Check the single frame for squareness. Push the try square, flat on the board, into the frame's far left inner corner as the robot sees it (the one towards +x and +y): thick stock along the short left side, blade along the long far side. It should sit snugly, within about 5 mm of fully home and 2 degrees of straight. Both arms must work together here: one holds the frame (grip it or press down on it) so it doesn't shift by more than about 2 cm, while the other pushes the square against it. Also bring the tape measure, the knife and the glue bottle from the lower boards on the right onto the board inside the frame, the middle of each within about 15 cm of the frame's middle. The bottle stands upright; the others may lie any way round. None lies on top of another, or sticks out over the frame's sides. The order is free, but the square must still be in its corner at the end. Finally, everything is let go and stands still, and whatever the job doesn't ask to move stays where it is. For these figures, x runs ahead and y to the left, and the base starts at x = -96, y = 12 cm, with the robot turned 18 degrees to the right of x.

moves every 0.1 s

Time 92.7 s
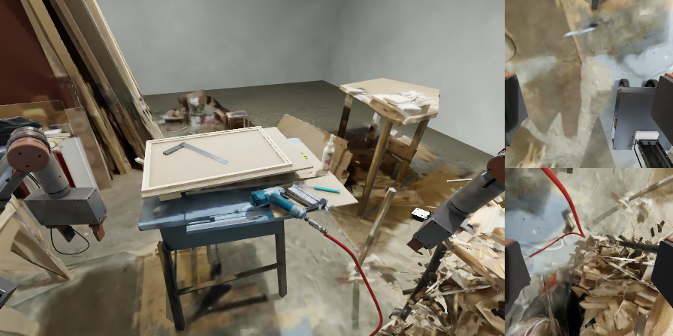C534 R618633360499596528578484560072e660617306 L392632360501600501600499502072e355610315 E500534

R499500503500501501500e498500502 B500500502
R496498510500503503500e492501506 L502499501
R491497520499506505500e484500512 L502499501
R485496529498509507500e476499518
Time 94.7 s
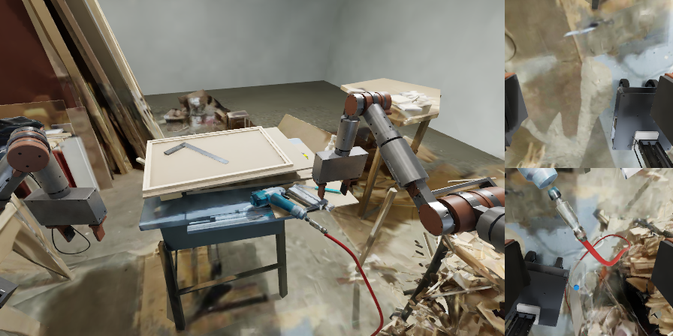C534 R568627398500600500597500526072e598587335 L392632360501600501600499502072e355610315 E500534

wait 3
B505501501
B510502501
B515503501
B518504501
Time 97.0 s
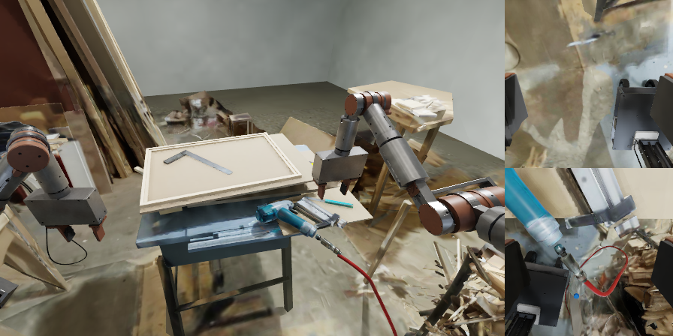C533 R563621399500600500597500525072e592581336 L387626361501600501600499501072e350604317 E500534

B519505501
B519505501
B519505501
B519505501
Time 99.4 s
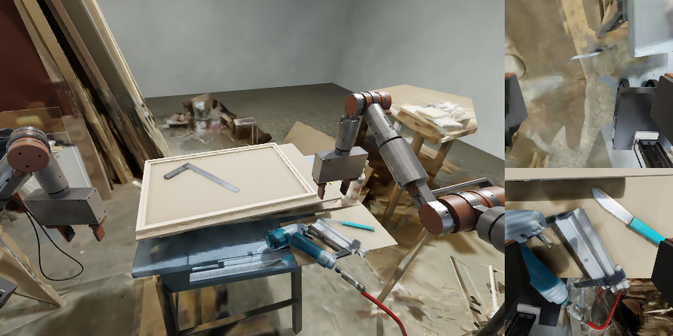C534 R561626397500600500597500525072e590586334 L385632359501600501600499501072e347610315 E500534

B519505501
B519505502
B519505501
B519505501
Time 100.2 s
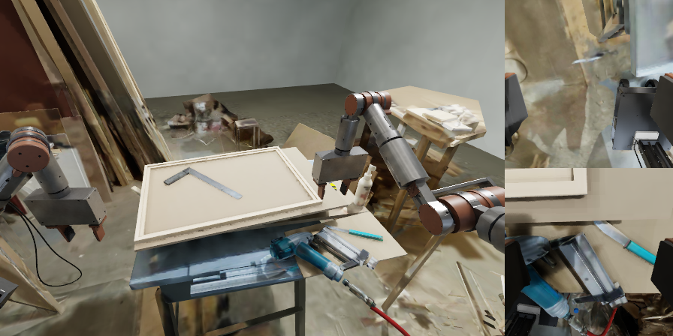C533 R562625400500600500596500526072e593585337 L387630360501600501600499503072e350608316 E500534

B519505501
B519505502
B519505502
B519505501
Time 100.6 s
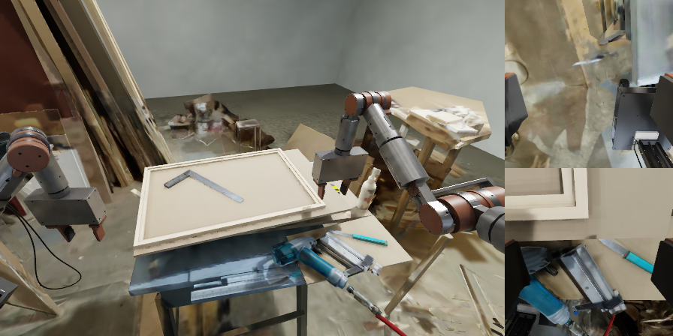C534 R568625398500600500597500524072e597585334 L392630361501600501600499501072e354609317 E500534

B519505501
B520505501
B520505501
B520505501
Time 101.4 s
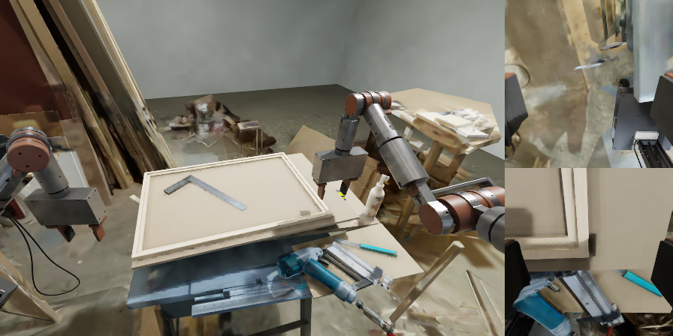C534 R561625396500600500597500525072e591585332 L386631357501600501600499502072e348609313 E500534

B519505501
B519505501
B519504501
B519504501
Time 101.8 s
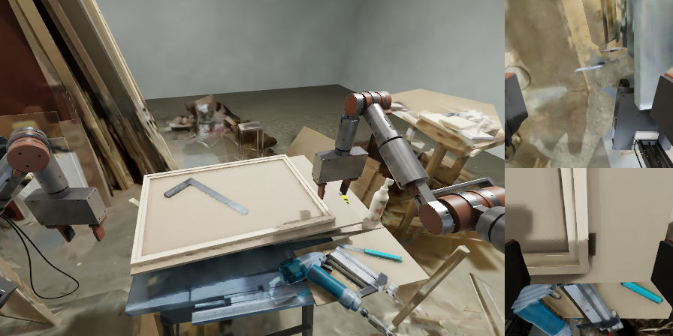C534 R564625400500600500597500526072e594585337 L389631361501600501600499502072e351609317 E500534

B519504501
B519505501
B519505501
B519505502
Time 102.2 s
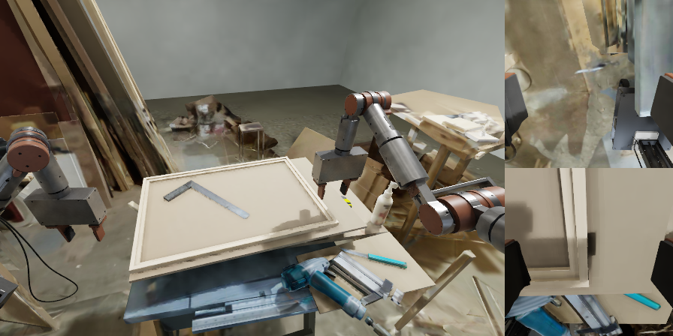C533 R563626399500600500597500525072e592586336 L387631362501600501600499501072e349609318 E500534

B519505502
B519505501
B519505501
B520505501
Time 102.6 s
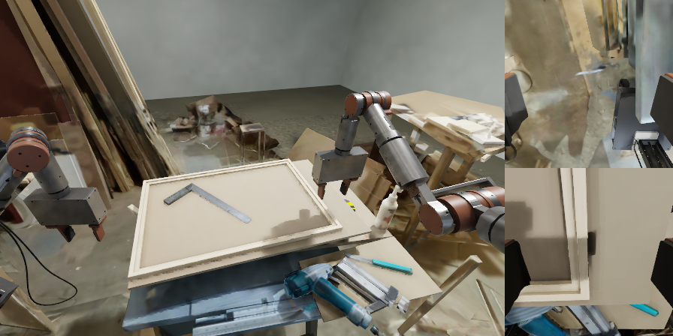C533 R562625398500600500597500524072e591585335 L386631362501600501600499501072e348609318 E500534

B520505501
B520505501
B519505501
B519505501
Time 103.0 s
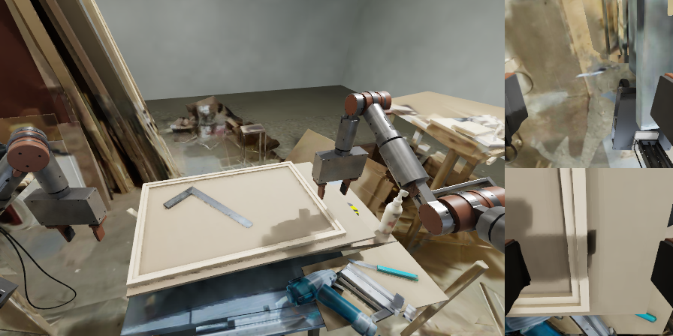C534 R567629399500600500597500526072e597589336 L392634360501600501600499502072e354612316 E500534

B519505502
B519505501
B519505501
B519505501
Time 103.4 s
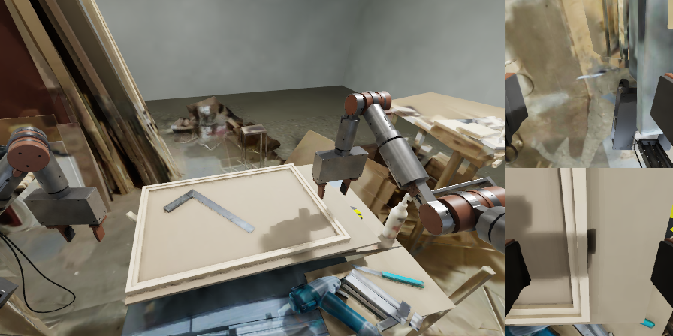C533 R564623396500600500597500525072e594583332 L389628358501600501600499501072e351606314 E500534

B519505502
B519505501
B519505501
B519505501
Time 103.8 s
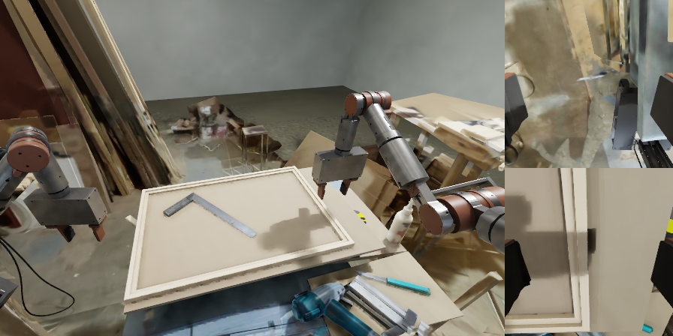C533 R565625405500600500596500527072e596585342 L390630365501600501600499503072e353608320 E500534

B519505501
B519505502
B519505502
B519505501
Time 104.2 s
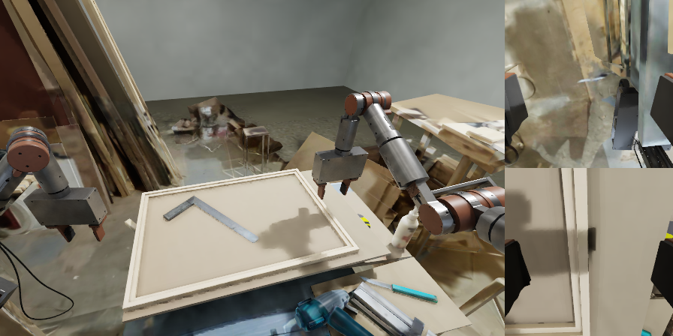C534 R566626397500600500597500526072e595586334 L390631358501600501600499502072e353610314 E500534

B520505501
B520505501
B520505501
B519505501
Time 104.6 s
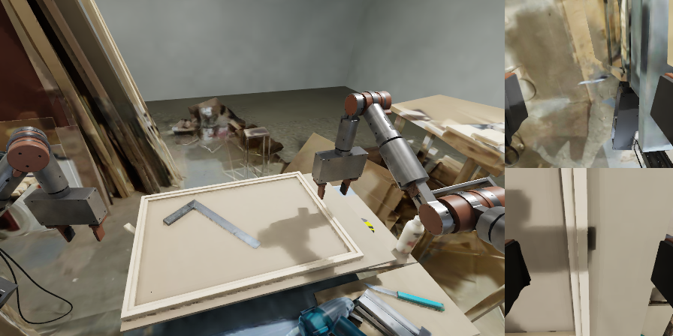C533 R563623400500600500597500525072e593583336 L388628361501600501600499502072e350606317 E500534

B519505501
B519505501
B519504502
B519504502
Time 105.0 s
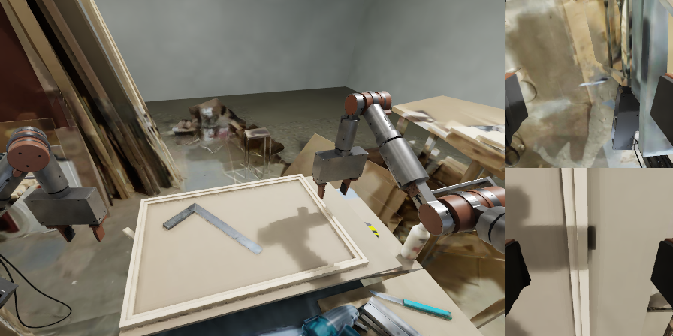C534 R564625399500600500597500526072e594585336 L388631360501600501600499502072e351609315 E500534

B519505501
B514504501
B509503501
B505502500
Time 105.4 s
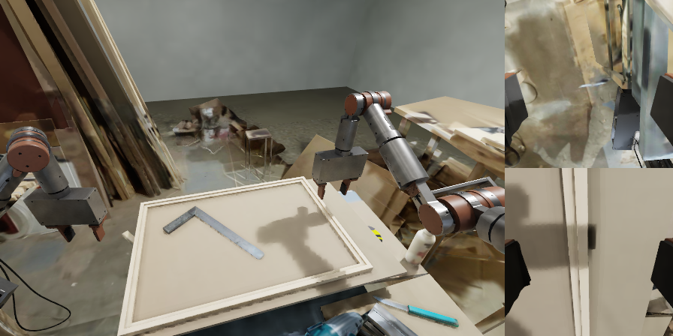C534 R564625399500600500596500527072e595585336 L389631358501600501600499503072e352609314 E500534

hold
hold
hold
E447575
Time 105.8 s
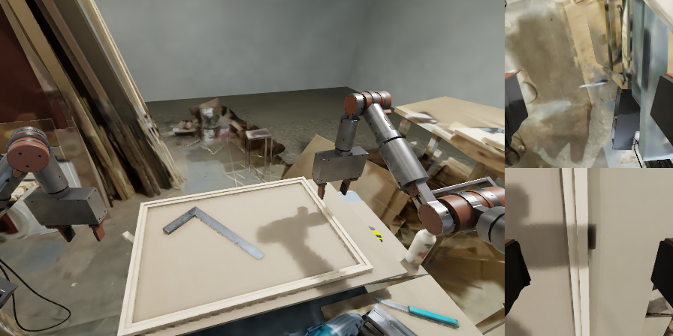C534 R564625399500600500596500527072e595585336 L389631358501600501600499503072e352609314 E499536

E447575
E479531
hold
hold
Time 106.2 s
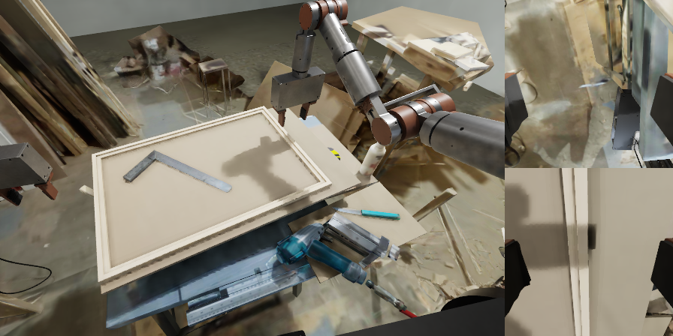C548 R535618407500600500591500542072e575578350 L369624338501600501598499519072e340602289 E489549

hold
L504501504500502499500e503500503
L516503515500506498500e510498511
L531504528500511496500e519495521
L545505538500516496500e528491529
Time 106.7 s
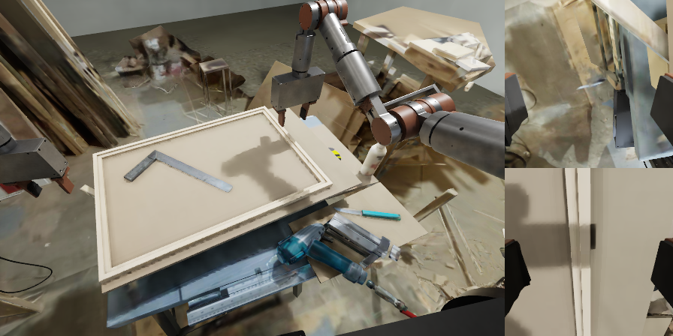C548 R535618407500600500591500542072e575578350 L378625347505600500600495507072e346600294 E489549

L554505544501519496500e535486534
L560502547502521497500e540482536
L562499547503523500500e544476536
L561497544504523502500e544473533
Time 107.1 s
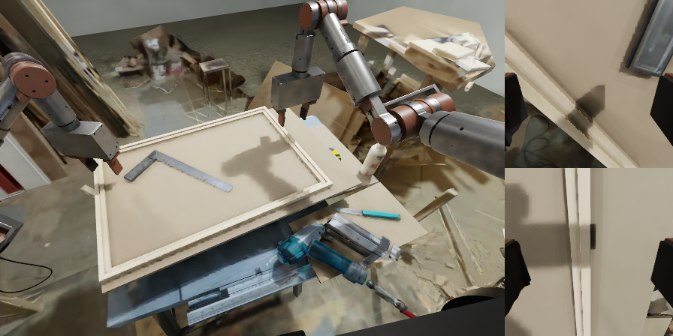C548 R535618407500600500591500542072e575578350 L404627367508600501596492474072e362592308 E489549

L553495538505521503500e541472527
L546493531505518503500e536475521
L533493524504513504500e529478515
L518496514502507503500e517487508
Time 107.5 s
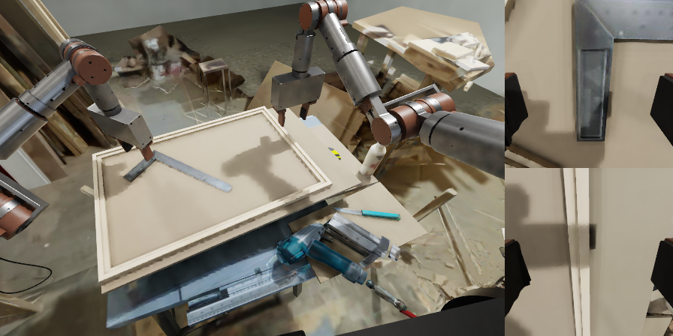C548 R535618407500600500591500542072e575578350 L421624379504600506588499452072e376583316 E489549

L508498504501503501500e507496503
hold
hold
hold
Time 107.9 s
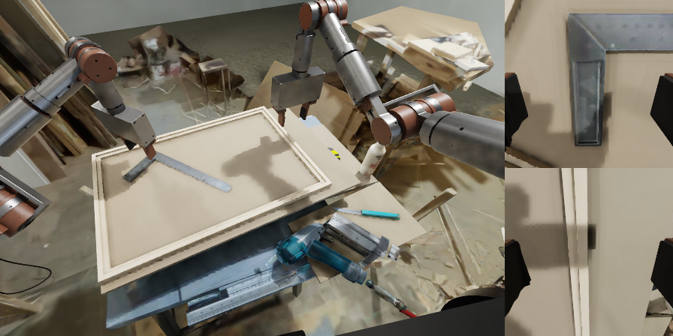C548 R535618407500600500591500542072e575578350 L422624380504600506587500451072e378581317 E489549

hold
R498506500500500499474 L499505500500500500479
R496512501500499499474 L499510499500500500479
R495513501500499500493 L499512499500499500495
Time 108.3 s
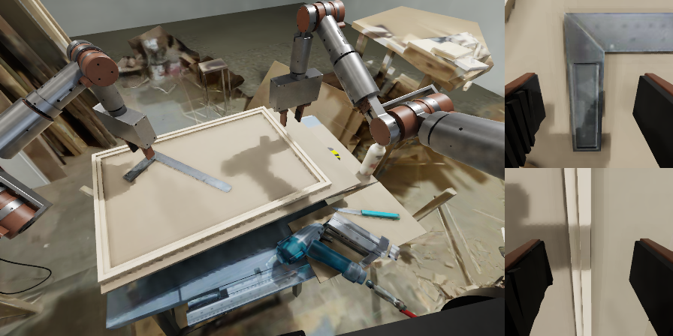C548 R533620408500600501591500542046e574578350 L422626379504600507587500450051e378583317 E489549

R496513501 L499512499
R496514501 L499512499
R496513500 L499513499
R496513500500500499500 L499511499
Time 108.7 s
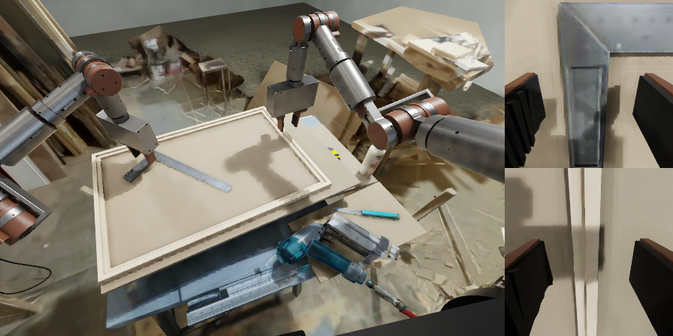C548 R532626408500600501590500543046e573580349 L422631379504600507587500451051e377586316 E489549

R496514501 L499509499e504510497
R497513500 L500507500e505509498
R498511500 L500506500
R499511500 L500503500
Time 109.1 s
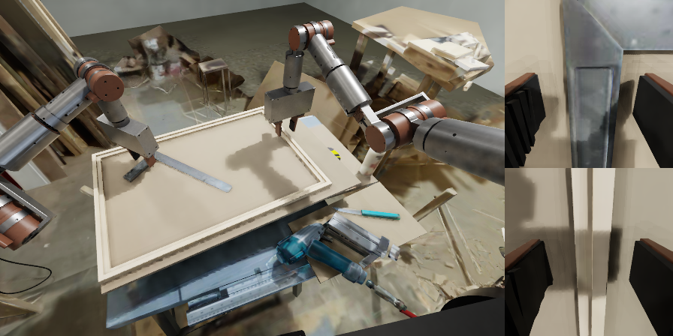C548 R531631409501600501590499543046e572582348 L421633379504600507587500451051e377588315 E489549

R500510499
R500506499500500500470 L500501500500500500471
R500502500500500500470 L500501500500500500471
R500501500500500500489 L500500500500500500491
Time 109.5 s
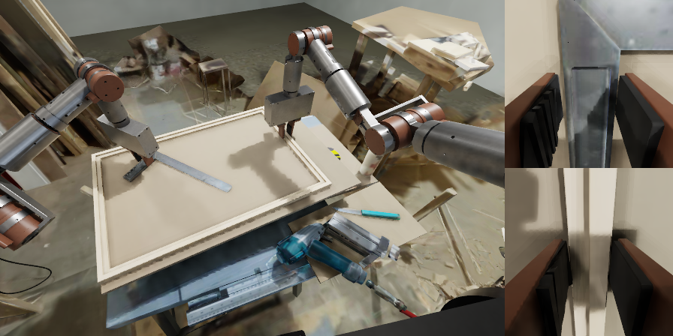C548 R531633408501600500590499543023e573583348 L421634379504600507587500451030e377589315 E489549

R500500500500500500494 L500500500500500500493
R500500500500500500494 L500501500500500500493
R500500500500500500494 L500500500500500500493
R500501500500500500504 L497500498500495500490
R500502500 L493500496500490500490
L490500495500486500490
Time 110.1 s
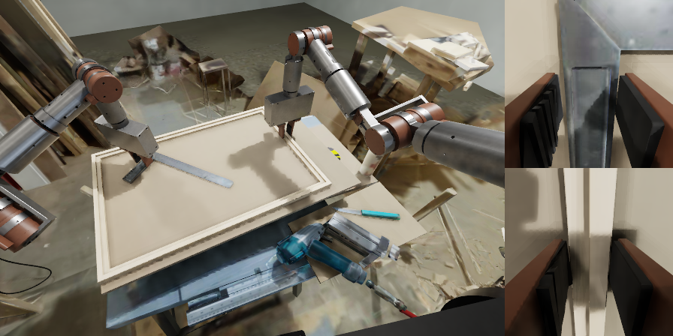C548 R531633408501600501590499543023e573583348 L420634378503600507592500460030e377590314 E489549

L488500495500484500490
L493500497500491500490
L493501497500491500490
L489500496500485500490
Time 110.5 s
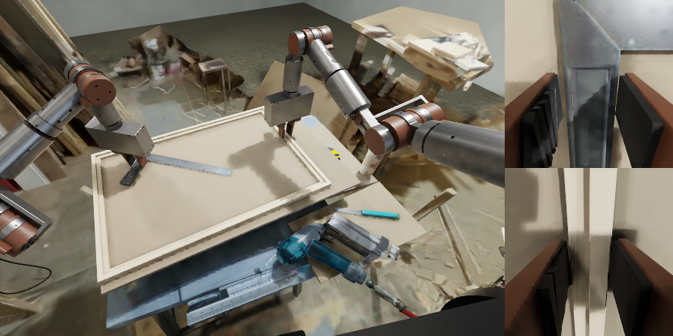C548 R531633408501600501590499543023e573583348 L416634376502600508598500478030e375592312 E489549

L487500496500483500490
L487500497500483500490
L487501497500483500490
L487500497500483500490
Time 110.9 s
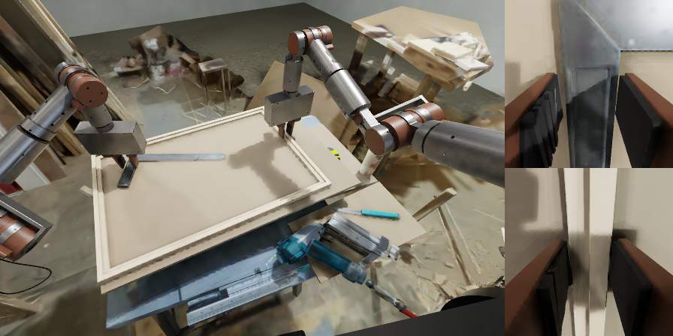C548 R531633408501600501590499543023e573583348 L410634375499600508600500504030e374595311 E489549

L487501498500483500490
L486500499500483500490
L486500499500483500490
L487500499500483500490
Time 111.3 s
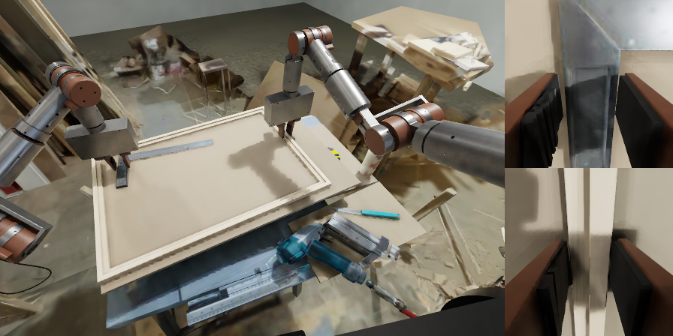C548 R531633408501600501590499543023e573583348 L404634374497600507595501530030e373597310 E489549

L493500500500491499490
L495500500500494499490
L493500500500491500490
L496501501500495500514
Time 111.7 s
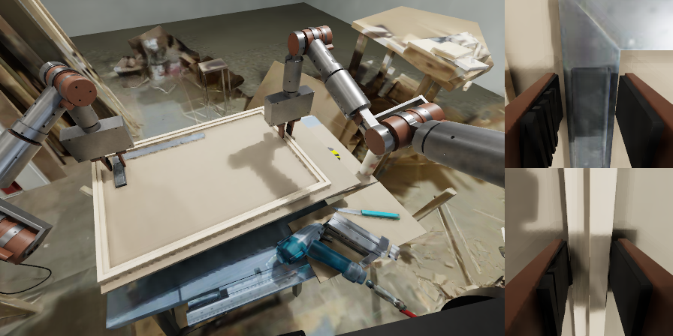C548 R531633408501600501590499543023e573583348 L401634374497600507591500541034e372597309 E489549

L499500500500499500512
hold
hold
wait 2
L500496501
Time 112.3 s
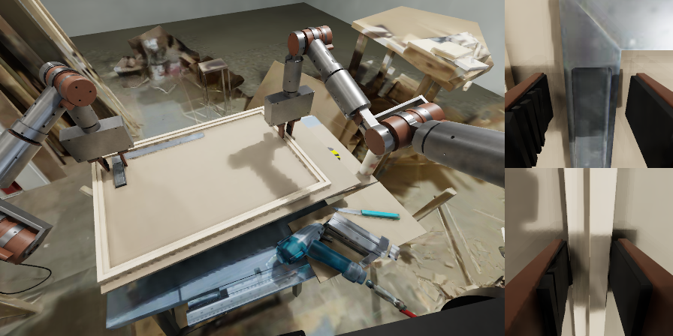C548 R531633408501600501590499543023e573583348 L401634374497600506591500542042e372597309 E489549

L501492501
L501492501
L502493503501500501500
L503494504502500501500
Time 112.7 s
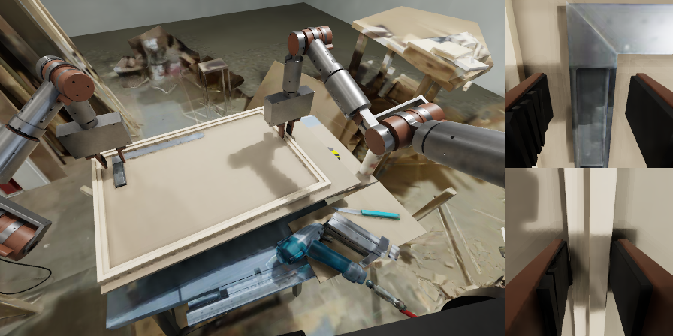C548 R531633408501600501590499543023e573583348 L401631375496600507591501542042e373596310 E489549

L502494503
L502495503502500501500
L502496503
L503496503
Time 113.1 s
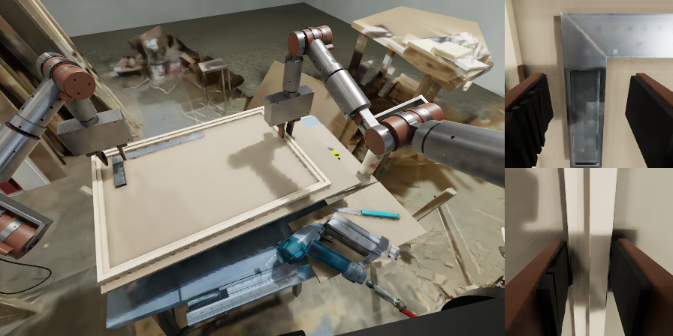C548 R531633408501600501590499543023e573583348 L402628376495599509591501542042e373595311 E489549

L502496503501500500500
L502497502
L501498502501500501500
L501498502
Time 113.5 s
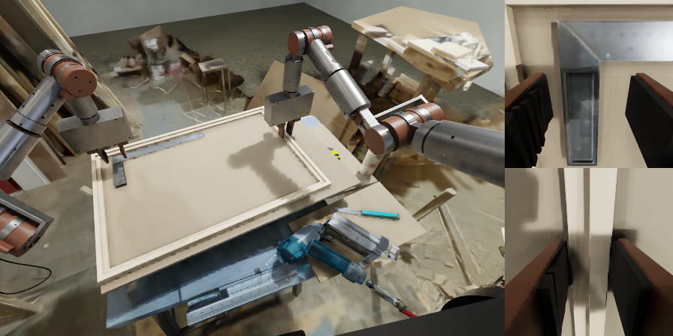C548 R531633408501600501590499543023e573583348 L402627377494599511591501542042e374594311 E489549

L502498501
L502498501
L501498502501500500500
L501498502
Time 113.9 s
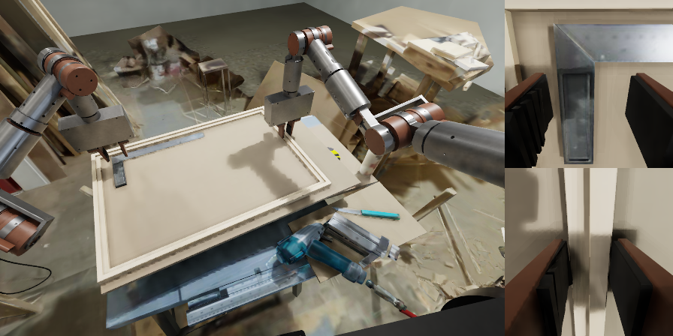C548 R531633408501600501590499543023e573583348 L403626378494599511591501542042e374593312 E489549

hold
L501499501501500500500
L501498501
L501498501
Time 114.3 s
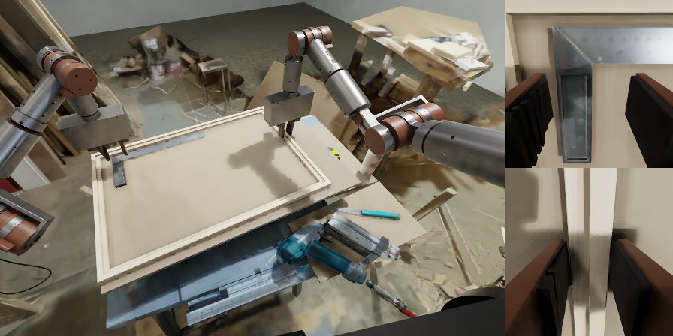C548 R531633408501600501590499543023e573583348 L403625378494599512591500542042e375593312 E489549

L501499502501500501500
L501499502
L501499501
L501498501
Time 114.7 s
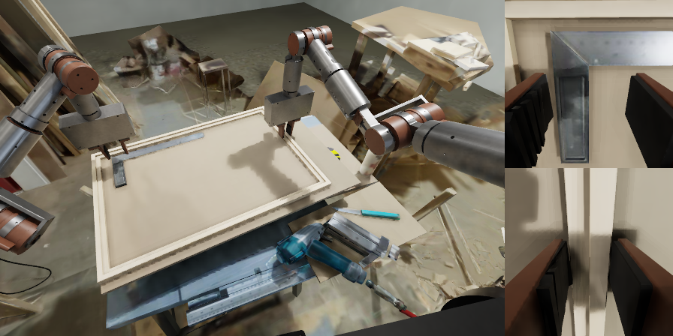C548 R531633408501600501590499543023e573583348 L404625379493599513591501542042e375593312 E489549

hold
hold
hold
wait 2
L503505500497499499460
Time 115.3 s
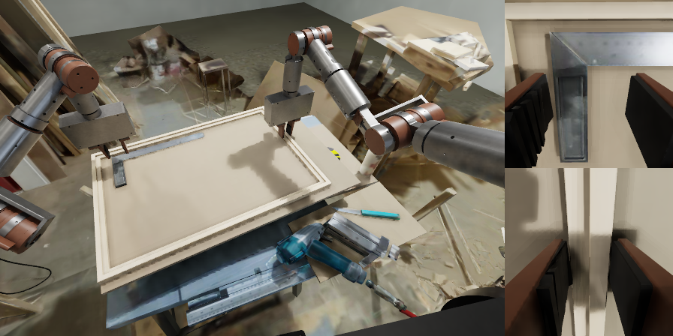C548 R531633408501600501590499543023e573583348 L404625379493599513591501542031e376592313 E489549

L506510500494499497460
L507511501493500496479
L506511501493500496500
L506510500495499497500
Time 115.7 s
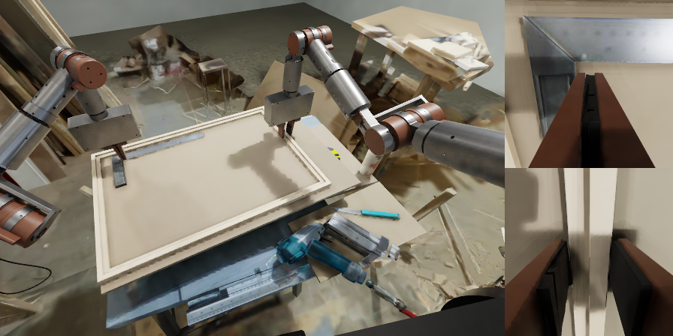C548 R531633408501600501590499543023e573583348 L406630379498600503590501543000e378590314 E489549

L504509500496499498500
L502509500
L501508500
L498507500
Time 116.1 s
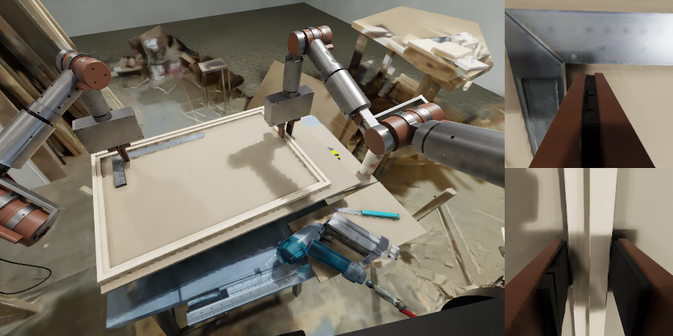C548 R531633408501600501590499543023e573583348 L407632380500600500590500544000e380590314 E489549

L496505499
L494503499
L492502500
L491501500
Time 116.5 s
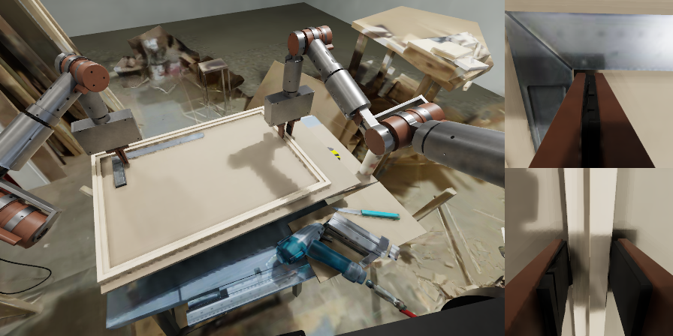C548 R531633408501600501590499543023e573583348 L405633379500600500590500544000e378591314 E489549

L491500500
L491500500
L491500500
L490501501
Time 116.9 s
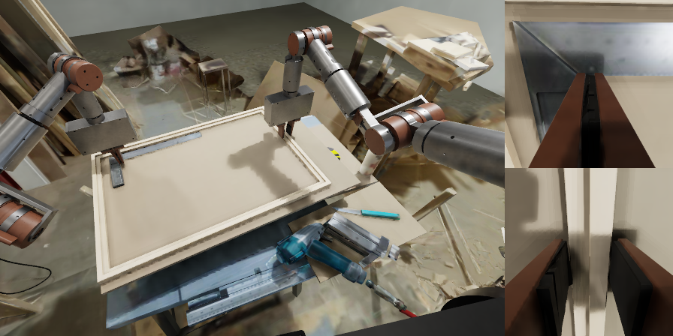C548 R531633408501600501590499543023e573583348 L402633379500600500590500543000e376591313 E489549

L490501501
L491500500
L492500500
L493500499
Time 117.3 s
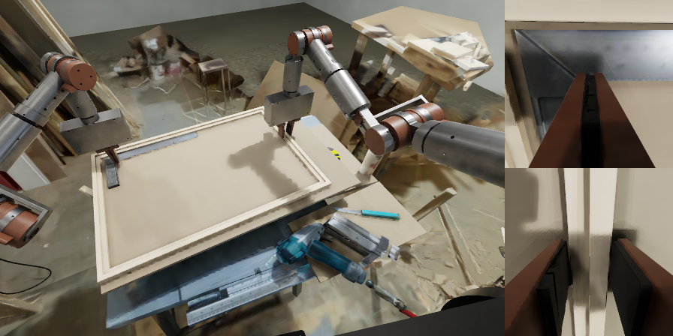C548 R531633408501600501590499543023e573583348 L398633379500600500590500543000e374590313 E489549

L494501499
L495501499
L496500498
L498500499
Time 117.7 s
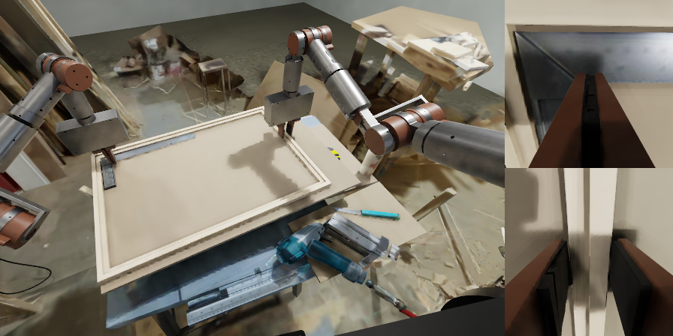C548 R531633408501600501590499543023e573583348 L396633379500600500590500543000e373591312 E489549

hold
L503499499
L506498498
L505499499
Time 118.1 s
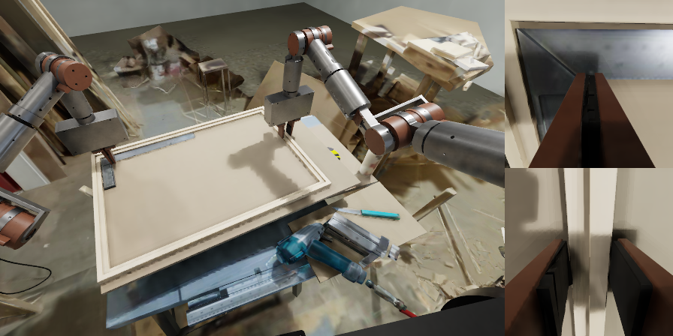C548 R531633408501600501590499543023e573583348 L397633379500600500590500544000e373591312 E489549

L504496500502500501500
L504493499503500502500
L502491500504500502500
L500489501505500502500
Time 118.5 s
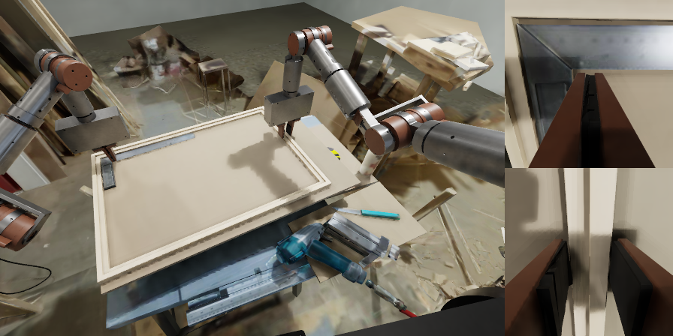C548 R531633408501600501590499543023e573583348 L399629379498600505590500543000e373592312 E489549

L500489500506501503500
L500489500506501503500
L500495500
hold
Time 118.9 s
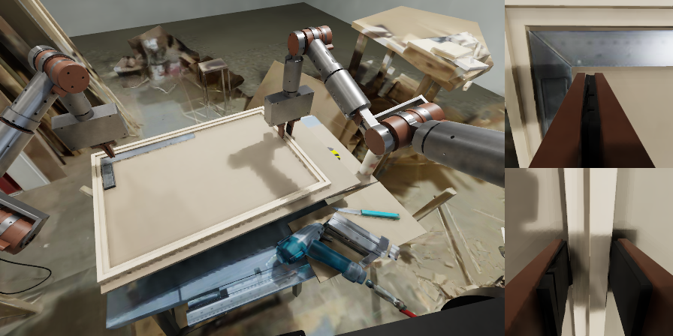C548 R531633408501600501590499543023e573583348 L399626379495599512591500542000e372593311 E489549

hold
hold
L500505499497499499500
L501509497494499497500
L501507498495500497500
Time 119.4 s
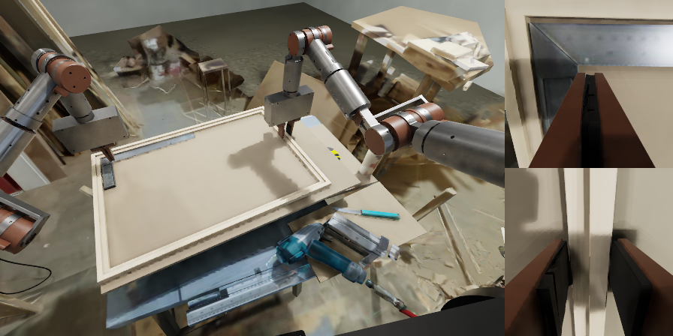C548 R531633408501600501590499543023e573583348 L398629378496600506590501544000e372592311 E489549

L501506498495500498500
L501507498495500498500
L501507499496500498500
L501504499
